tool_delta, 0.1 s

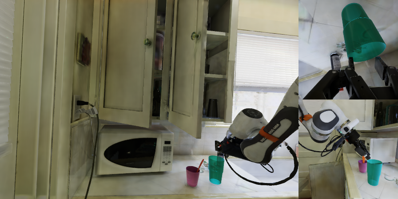R 432 293 813, 2 76 65, -95 -18 24, 38. Camera 476, 0 0 100, 100 -5 0

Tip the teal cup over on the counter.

R493473499488490468501
